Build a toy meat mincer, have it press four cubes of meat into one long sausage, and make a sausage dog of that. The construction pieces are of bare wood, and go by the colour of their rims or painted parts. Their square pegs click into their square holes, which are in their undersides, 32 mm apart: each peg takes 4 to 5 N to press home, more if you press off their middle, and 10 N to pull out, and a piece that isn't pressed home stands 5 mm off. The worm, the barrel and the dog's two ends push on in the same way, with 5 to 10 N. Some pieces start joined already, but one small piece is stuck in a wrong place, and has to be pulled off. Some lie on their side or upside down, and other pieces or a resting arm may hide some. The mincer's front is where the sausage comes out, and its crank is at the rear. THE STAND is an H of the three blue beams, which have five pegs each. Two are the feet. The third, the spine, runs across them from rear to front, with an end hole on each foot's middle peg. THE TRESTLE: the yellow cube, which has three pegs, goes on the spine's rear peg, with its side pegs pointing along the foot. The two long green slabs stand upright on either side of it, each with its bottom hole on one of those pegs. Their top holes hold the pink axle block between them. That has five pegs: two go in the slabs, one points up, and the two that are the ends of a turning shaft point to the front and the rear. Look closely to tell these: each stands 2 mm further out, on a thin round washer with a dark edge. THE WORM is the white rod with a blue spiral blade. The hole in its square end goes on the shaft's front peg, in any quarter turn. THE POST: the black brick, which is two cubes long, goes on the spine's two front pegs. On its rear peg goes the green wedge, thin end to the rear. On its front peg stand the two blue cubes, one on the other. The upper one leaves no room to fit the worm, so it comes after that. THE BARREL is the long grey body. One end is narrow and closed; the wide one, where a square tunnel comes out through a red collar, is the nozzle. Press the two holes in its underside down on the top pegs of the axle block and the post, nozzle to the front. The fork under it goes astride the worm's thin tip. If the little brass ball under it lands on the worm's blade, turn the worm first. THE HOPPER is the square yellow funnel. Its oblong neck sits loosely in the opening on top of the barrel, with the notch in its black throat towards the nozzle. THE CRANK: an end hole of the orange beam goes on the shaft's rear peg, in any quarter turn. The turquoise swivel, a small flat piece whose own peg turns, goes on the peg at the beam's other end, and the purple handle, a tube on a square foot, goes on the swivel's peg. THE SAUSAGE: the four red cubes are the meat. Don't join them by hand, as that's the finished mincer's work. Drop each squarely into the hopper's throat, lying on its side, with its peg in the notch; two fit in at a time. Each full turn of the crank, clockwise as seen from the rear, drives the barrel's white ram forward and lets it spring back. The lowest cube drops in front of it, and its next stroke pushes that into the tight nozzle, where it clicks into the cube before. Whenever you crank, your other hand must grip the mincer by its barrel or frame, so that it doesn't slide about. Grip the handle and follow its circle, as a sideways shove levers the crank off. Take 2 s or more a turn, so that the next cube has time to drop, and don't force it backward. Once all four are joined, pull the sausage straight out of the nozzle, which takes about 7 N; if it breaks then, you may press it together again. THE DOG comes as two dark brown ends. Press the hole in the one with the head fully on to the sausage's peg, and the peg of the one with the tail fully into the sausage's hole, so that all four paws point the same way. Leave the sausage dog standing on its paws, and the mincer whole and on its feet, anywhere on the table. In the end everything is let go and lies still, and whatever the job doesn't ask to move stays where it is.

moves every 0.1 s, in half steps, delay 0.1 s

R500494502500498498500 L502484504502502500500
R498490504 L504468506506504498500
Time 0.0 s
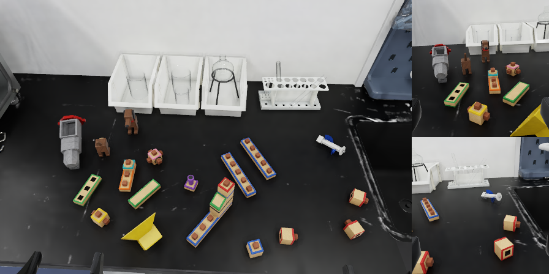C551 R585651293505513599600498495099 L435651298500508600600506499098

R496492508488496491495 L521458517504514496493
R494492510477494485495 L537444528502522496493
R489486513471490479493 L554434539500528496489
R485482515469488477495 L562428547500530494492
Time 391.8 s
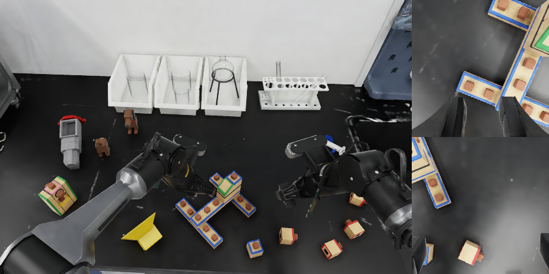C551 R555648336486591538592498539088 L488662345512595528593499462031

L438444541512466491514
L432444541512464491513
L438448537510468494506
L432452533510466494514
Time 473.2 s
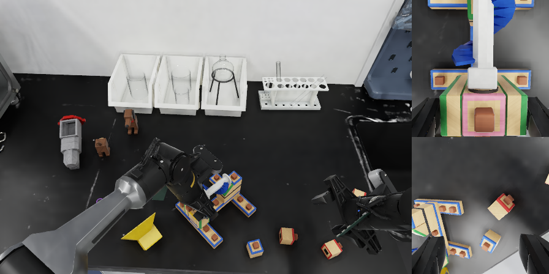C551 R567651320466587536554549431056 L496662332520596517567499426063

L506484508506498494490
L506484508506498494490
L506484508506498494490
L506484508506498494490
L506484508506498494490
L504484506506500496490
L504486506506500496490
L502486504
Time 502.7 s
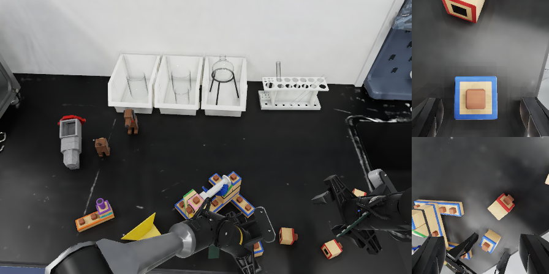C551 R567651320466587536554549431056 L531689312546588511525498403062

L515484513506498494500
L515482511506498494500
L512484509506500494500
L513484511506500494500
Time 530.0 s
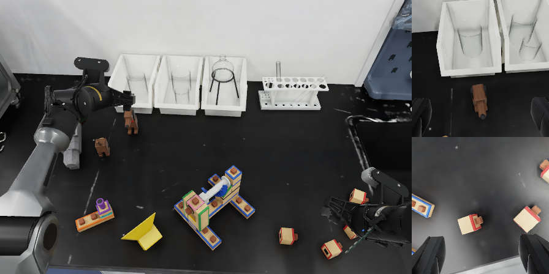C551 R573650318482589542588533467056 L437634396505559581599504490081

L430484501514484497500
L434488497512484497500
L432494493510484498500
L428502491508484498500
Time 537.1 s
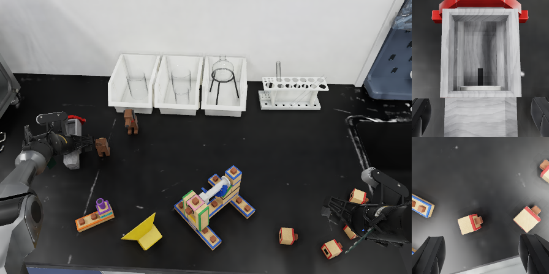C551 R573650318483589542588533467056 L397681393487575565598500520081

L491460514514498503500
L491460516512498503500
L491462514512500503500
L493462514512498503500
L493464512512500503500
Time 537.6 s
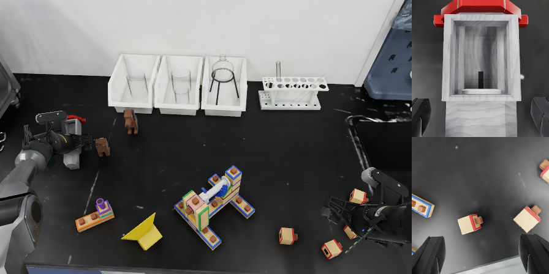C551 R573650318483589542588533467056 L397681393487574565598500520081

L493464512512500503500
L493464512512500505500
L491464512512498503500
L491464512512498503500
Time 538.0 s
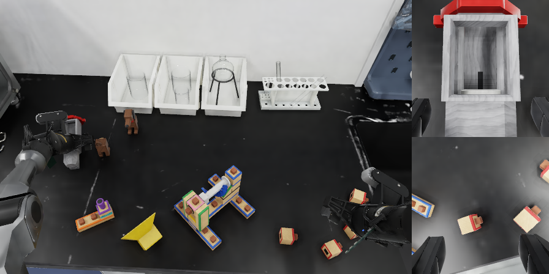C551 R573650318483589542588533467056 L397680393487574566598500520081

L493464512512498503500
L493464512512498503500
L493466512512498503500
L493464512512500503500
L493464512512500503500
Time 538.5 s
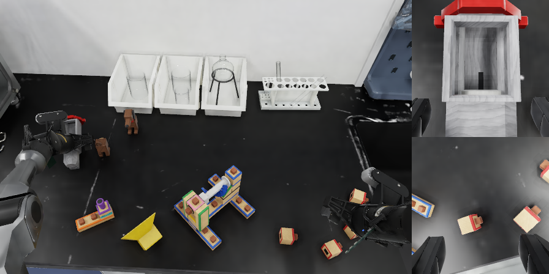C551 R573650318483589542588533467056 L397680393486574566598500521081

L493466512510500504460
L493466512510498504460
L493464512512498503460
L493466512512498503460
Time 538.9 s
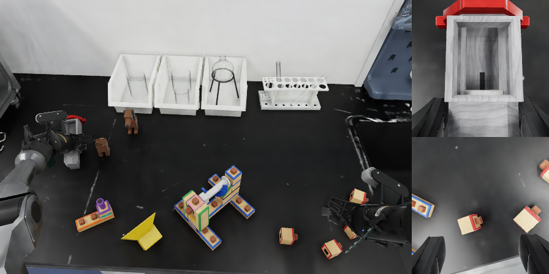C551 R573650318483589542588533467056 L397680393486574566598500521052

L493466512510500504460
L493466512510500504460
L493466512510500504490
L493466512510500504490
L493466512510500504490
L493466512510500504490
L493466512510500504490
L492468510510500504490
L494468510510498504490
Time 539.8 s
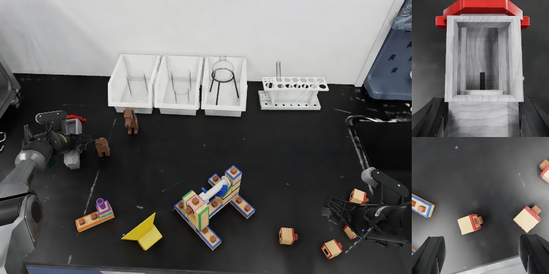C551 R573650318483589542588533467056 L397680393486574566598500520052

L494472510510498502490
L494472508510498502490
L494472508510498502490
L492472508508498502490
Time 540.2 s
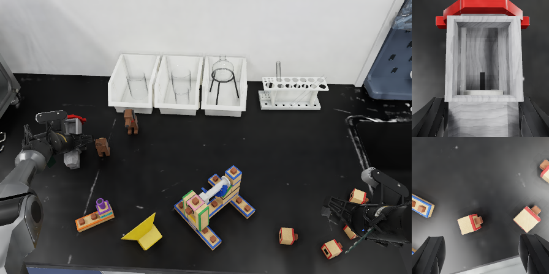C551 R573650318483589542588533467056 L397680394486574566598500520052

L494472508508498502490
L494472508508498502490
L494474508508498502490
L494474508508498502490
L494474508508498502490
L494474508508498502490
L494474508508498502490
L494476506508498502490
L494478506506500502490
L496482504
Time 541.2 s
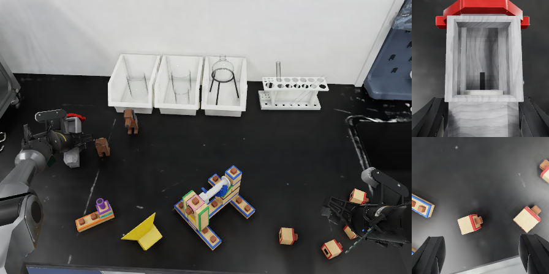C551 R573650318483589542588533467056 L397679394486573567598500521052

L498484502
L498486500
L498488500
L498488502
L498488500
L500486500
L500486502
L500488502
L500488500
L500488500
L500488500
L500484500
L500480500
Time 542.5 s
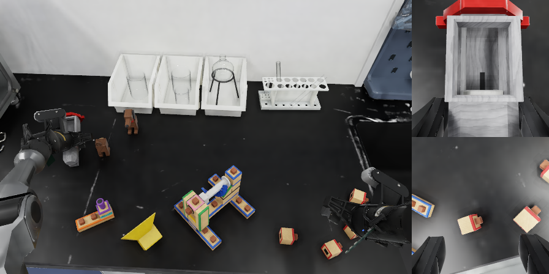C551 R573650318483589542588533467056 L396678395486572568598500521052

L502460502
L506442504502502502490
L519412511508506504490
L531390521512508505490
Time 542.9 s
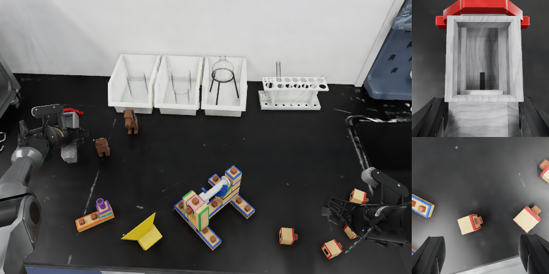C551 R573650318483589542588533467056 L396671396485571569598501520052

L557378523514514505490
L577376522514518505490
L599388513510522506490
L612400505506524504490
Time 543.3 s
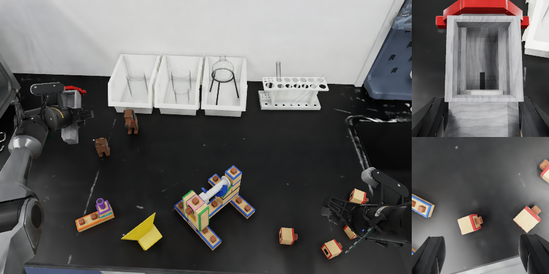C551 R573650318483589542588533467056 L406652400489564576599502512052

L610426495502524504490
L600446489500522502490
L591460486498520502490
L568472489498514502490
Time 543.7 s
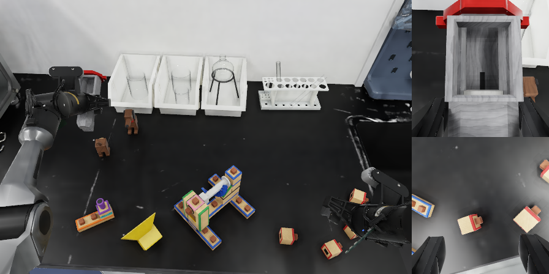C551 R573650318483589542588533467056 L422642399498564577600503500052

L569474485498514500490
L575476480496516500490
L583474476496518500490
L571478481496516500490
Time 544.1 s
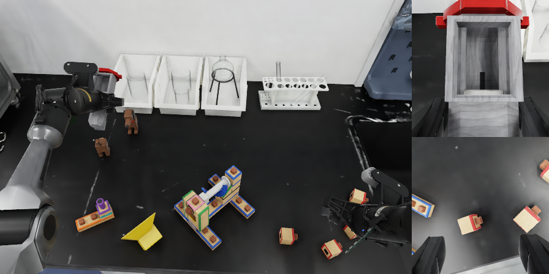C551 R573650318483589542588533467056 L434638396504566575600503492052

L571480479496516502490
L575484474496518500490
L585484468494520500490
L571488473496518500490
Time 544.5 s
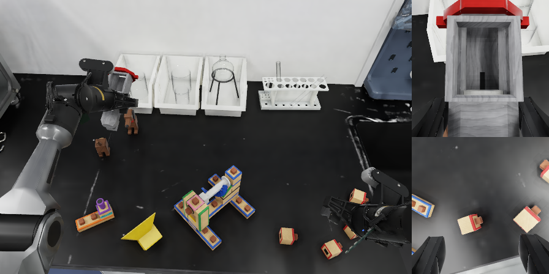C551 R573650318483589542588533467056 L445634393510567574599504483052

L571492469494518500490
L574494466494518500490
L582496460492520502490
L570502467492516500490
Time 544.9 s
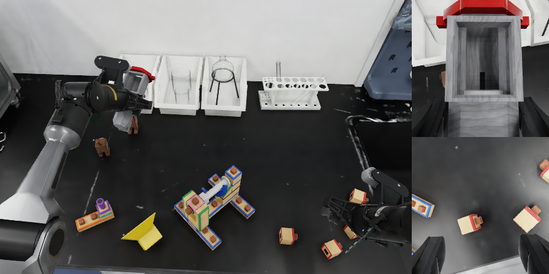C551 R573650318483589542588533467056 L456630388516568572596504474052

L568506463490518502490
L570508459490518502490
L578508452488520503490
L566510461490518500490
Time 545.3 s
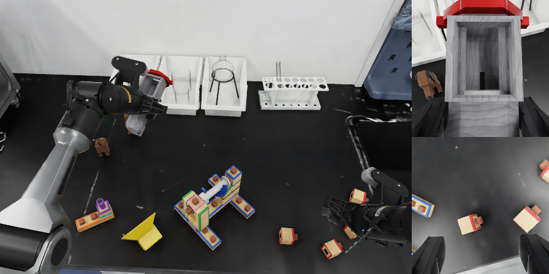C551 R573650318483589542588533467056 L467628382522570568594504465052

L566516457488518503490
L568520453488520503490
L575522444486522505490
L562522453486518503490
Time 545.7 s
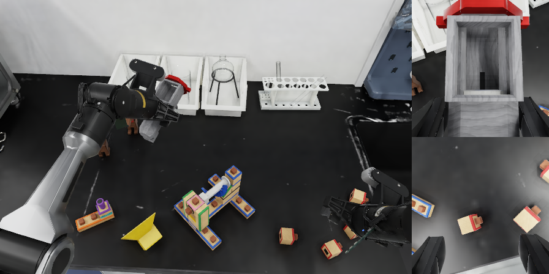C551 R573650318483589542588533467056 L477627375528572563590505456052

L562526451486518503490
L564532447484518505490
L569536441482522507490
L558534449484518505490
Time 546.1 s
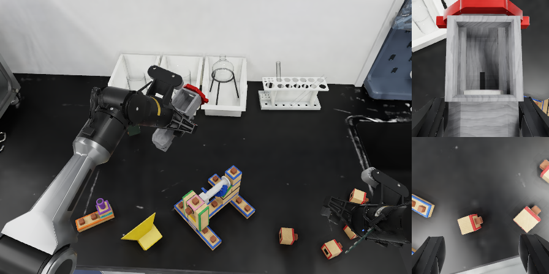C551 R573650318483589542588533467056 L487628367532575558585504447052

L554538447484518507490
L557544441482518507490
L563548435480522509490
L551544445482518507490
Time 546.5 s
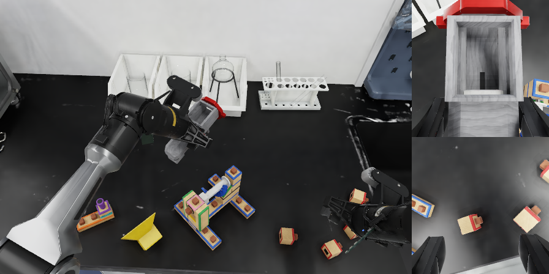C551 R573650318483589542588533467056 L496630358536578551579503439052

L547548446482518509490
L545550446482518509490
L543552444482518509490
L538550448482516509490
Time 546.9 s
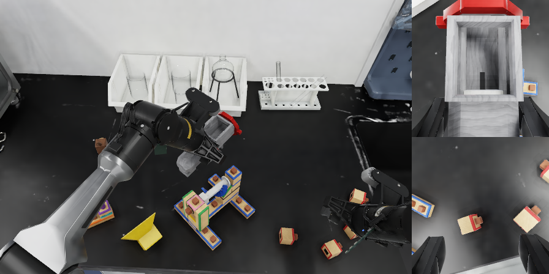C551 R573650318483589542588533467056 L503633351538582544573503432052

L530544459484512507490
L522544465484510507490
L517544471486508507490
L515546473486506507490
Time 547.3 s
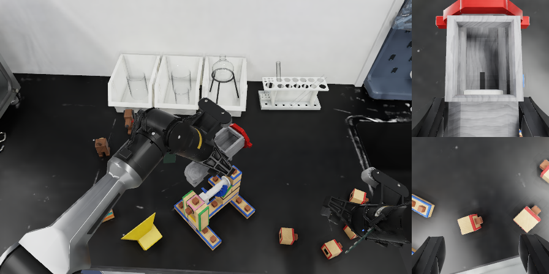C551 R573650318483589542588533467056 L507636347538583540570502428052

L513544475486506507490
L513542477486506507490
L511540479488506507490
L507542482488504505490
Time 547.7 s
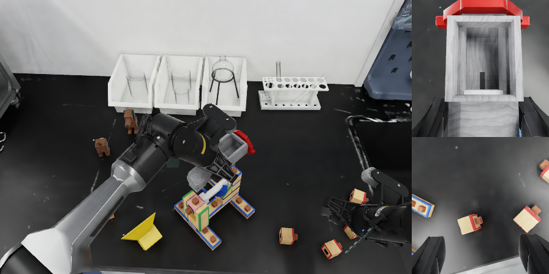C551 R573650318483589542588533467056 L509637344538584538568502427052

L505546484488504505490
L505538488490504504490
L506532490492504504490
L506528490492502504490
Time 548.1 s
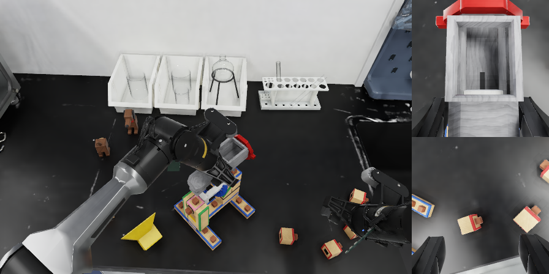C551 R573650318483589542588533467056 L509640344538585537568501426052

L506528490490502504490
L504528490490502504490
L502528492490502504490
L502528492490502504490
L502528492490502504490
L502528492490502504490
L502528492490502504490
L502526492492502504490
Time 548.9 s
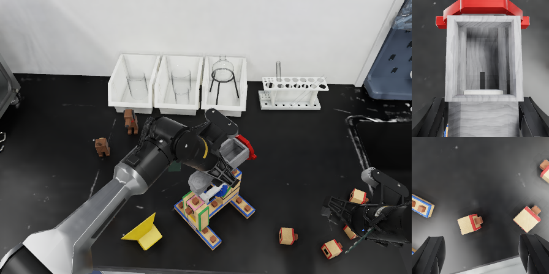C551 R573650318483589542588533467056 L509640343538585536567501426052

L502524494492500502490
L502520496494500502490
L502518496
L502516496
